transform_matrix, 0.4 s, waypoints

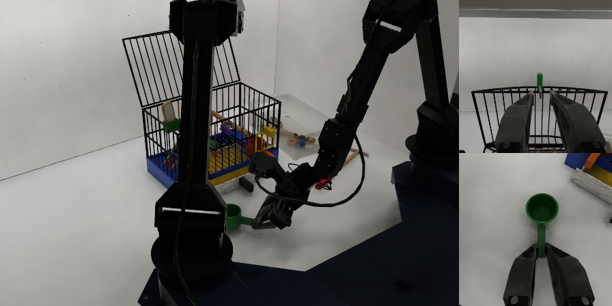R 153 52 30, 50 38 -78, 63 -78 2, 11. L 554 -13 376, 94 3 -33, 4 -100 2, 25. Camera -485 553 668, 72 -48 -50, -56 -83 0
right matrix: 0.598 0.627 0.498 0.153 0.498 -0.778 0.382 0.052 0.628 0.019 -0.778 0.030; gripper: 0.011
left matrix: 0.326 0.041 0.944 0.554 0.028 -0.999 0.033 -0.013 0.945 0.016 -0.327 0.376; gripper: 0.025

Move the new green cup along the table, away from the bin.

right matrix: 0.600 0.626 0.498 0.152 0.491 -0.780 0.389 0.055 0.631 0.011 -0.775 0.024; gripper: 0.000
left matrix: 0.330 0.041 0.943 0.566 0.015 -0.999 0.039 -0.010 0.944 0.001 -0.331 0.367
